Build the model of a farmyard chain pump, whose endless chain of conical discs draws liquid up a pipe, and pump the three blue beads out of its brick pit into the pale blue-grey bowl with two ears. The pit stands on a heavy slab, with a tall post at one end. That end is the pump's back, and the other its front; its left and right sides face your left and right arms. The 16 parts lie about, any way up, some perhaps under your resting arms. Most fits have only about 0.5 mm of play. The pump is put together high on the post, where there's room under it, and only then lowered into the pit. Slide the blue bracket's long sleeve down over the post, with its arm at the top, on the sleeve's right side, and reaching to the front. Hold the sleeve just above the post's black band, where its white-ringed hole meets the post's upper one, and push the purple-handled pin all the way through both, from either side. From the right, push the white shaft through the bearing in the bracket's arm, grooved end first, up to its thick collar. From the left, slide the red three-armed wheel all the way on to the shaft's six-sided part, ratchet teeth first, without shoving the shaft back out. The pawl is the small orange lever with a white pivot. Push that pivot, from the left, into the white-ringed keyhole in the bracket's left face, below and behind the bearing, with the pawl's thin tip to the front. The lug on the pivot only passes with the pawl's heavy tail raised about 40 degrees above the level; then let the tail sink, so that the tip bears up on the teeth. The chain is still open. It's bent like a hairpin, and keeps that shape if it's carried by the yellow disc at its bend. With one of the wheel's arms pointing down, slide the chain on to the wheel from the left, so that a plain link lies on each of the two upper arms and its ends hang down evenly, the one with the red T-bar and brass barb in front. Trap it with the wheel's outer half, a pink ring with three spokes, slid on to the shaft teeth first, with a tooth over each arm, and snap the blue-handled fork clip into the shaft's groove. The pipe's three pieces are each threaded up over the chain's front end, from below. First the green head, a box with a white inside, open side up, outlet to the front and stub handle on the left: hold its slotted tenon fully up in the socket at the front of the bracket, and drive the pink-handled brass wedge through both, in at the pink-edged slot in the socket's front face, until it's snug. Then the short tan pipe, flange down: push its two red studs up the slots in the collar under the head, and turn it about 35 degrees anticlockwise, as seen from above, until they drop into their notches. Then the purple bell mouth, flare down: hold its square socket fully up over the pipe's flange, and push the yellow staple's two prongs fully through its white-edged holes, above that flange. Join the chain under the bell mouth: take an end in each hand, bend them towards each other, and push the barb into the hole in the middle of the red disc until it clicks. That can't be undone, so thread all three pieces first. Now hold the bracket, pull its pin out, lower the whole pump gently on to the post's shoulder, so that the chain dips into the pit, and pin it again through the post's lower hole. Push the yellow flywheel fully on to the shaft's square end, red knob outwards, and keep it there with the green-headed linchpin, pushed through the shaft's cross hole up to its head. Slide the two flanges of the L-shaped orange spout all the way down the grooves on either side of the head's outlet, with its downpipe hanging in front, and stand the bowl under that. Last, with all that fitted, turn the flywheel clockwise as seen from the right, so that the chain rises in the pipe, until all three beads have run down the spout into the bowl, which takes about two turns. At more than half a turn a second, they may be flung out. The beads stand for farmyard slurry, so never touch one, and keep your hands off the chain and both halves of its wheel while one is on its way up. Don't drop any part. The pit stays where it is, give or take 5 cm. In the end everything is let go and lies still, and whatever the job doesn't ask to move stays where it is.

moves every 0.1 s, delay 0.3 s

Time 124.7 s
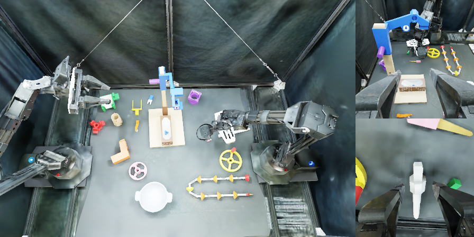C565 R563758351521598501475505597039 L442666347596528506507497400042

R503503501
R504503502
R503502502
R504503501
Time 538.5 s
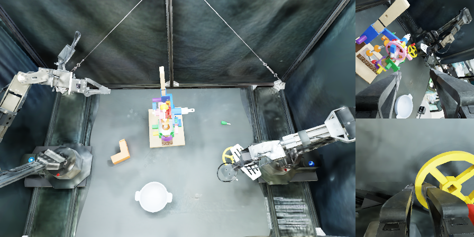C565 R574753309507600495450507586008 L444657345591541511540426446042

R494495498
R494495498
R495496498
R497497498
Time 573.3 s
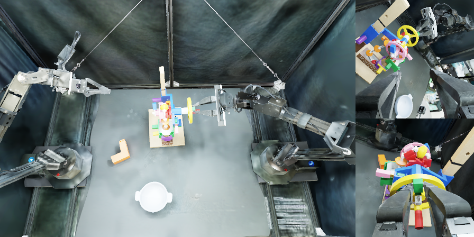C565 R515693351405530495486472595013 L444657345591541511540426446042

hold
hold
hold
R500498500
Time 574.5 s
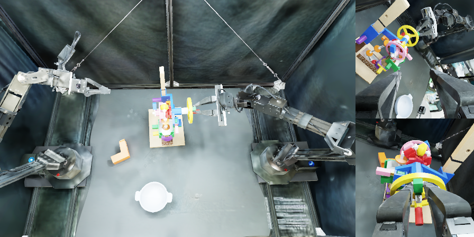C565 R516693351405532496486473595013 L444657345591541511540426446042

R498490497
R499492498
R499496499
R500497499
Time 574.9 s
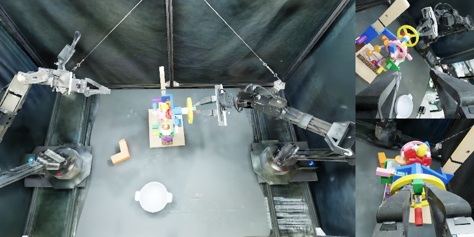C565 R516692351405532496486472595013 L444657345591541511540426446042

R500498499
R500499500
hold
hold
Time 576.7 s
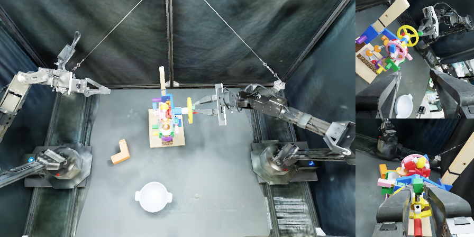C565 R515688350403522492486472595013 L444657345591541511540426446042

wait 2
R500503500
R502502500
R504501500
R504503500499499501490
R505505502499498503490
R504505502498498504490
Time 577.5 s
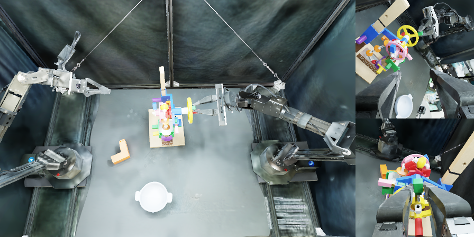C565 R515688350403522492486472595013 L444657345591541511540426446042

R503505502498497505490
R500502500498498505490
R499502500498499503490
R498500501
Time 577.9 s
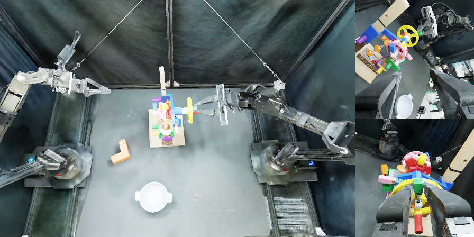C565 R516690350403520490485472595013 L444657345591541511540426446042

R498501501
hold
R500498499
R500497499
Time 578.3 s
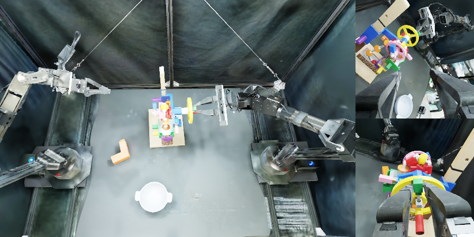C565 R516692351402517488484474595013 L444657345591541511540426446042

R500497499
R500498499
R500498499
R500498499
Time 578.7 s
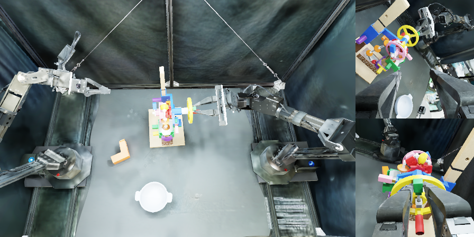C565 R516692351402516488484474595013 L444657345591541511540426446042

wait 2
R499500500
R499500500500499500490
R499501501499499499490
R499503502
R498503503
R498503503
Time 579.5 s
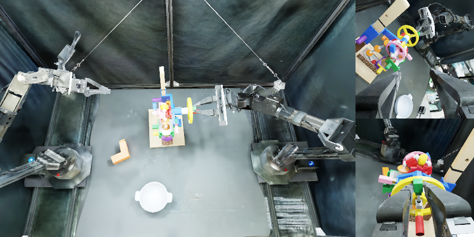C565 R516692350402516487483474595013 L444657345591541511540426446042

R499503504
R499505505
R499507504
R499509505
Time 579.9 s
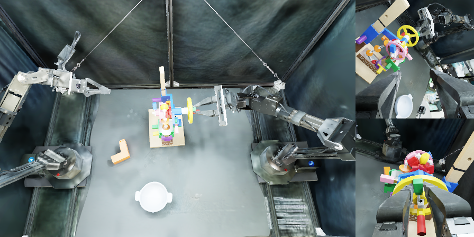C565 R515693350402516486482475595013 L444657345591541511540426446042

R499511506
R500513507
R500514507
R500500500500500500490
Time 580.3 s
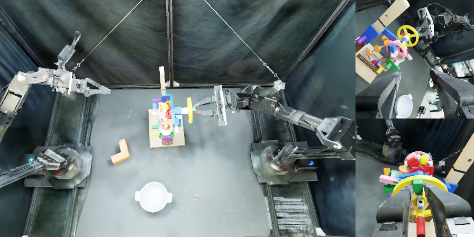C565 R515693350402515486482474595013 L444657345591541511540426446042

hold
R500503501
R500502502
R500503502
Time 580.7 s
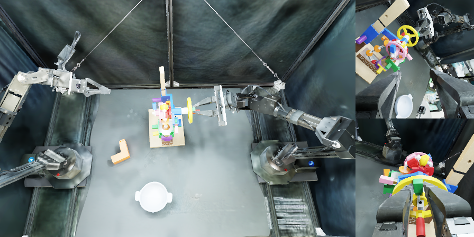C565 R515693350402513485482473595013 L444657345591541511540426446042

R500501501
R500499500
R500498500
R500496500
R500495500499500498490
R500494501
R500492501500500498490
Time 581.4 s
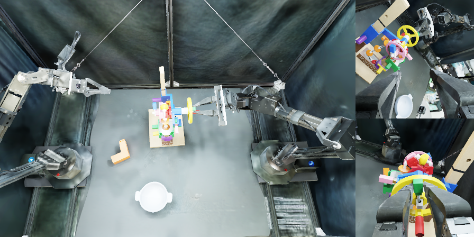C565 R515693350402515486483474595013 L444657345591541511540426446042

R500491501500500498490
R500492502
R499494503
R499495503
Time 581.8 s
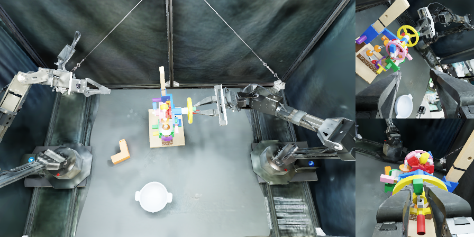C565 R515692350403517486482477596013 L444657345591541511540426446042

R498496503
R498497503
R498497503
R498497503
R498498503
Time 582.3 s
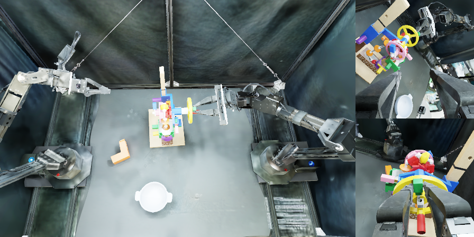C565 R516692350403519486482477596013 L444657345591541511540426446042

R498498503
R498497503
R498497502
R499498501
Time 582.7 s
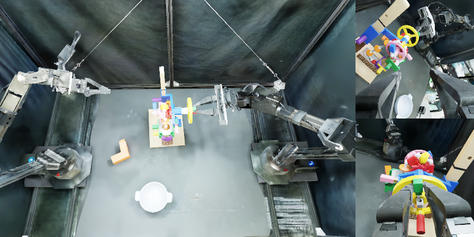C565 R515692350403518486482477596013 L444657345591541511540426446042

R500498501
hold
hold
hold
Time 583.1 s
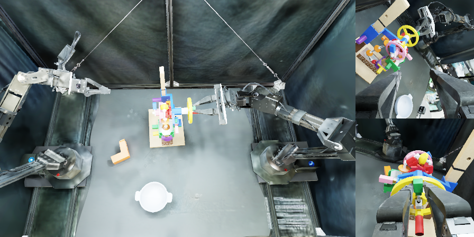C565 R515692351403518486482476595013 L444657345591541511540426446042

hold
R500500500
R500501500
R500503499
R500503500
R500505500
R500505500
R500505499
R500506500
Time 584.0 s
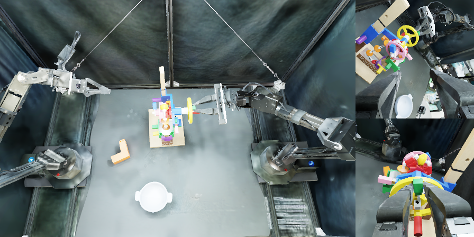C565 R515692351402517486482476595013 L444657345591541511540426446042

R500505499
R501505500
R501505499
R501504499
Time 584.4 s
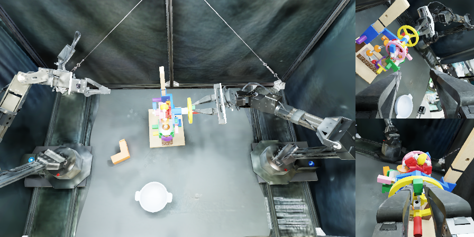C565 R515692351402517486482475595013 L444657345591541511540426446042

R501504499
R501504499
R501503499
R500503498
R501503499
R501503500
hold
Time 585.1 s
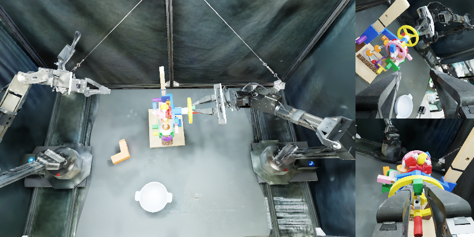C565 R515692351402517486482476595013 L444657345591541511540426446042

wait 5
R500501499
R501501499
hold
R500498499
hold
R501498499
R501499499
R501499499
R501498499
R501497499
R500498499
hold
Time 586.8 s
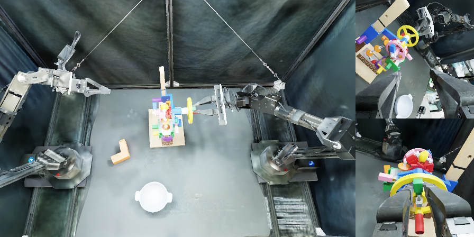C565 R515693351403518486482476595013 L444657345591541511540426446042

R500498498
hold
R500498499
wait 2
R499499499
R499500500
R498501500
R498501501
R498504501
R498505502
R498505502
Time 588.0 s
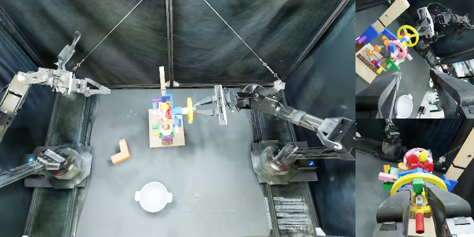C565 R515693351403518487482476595013 L444657345591541511540426446042

R499507502
R499507503
R499507503
R499506503
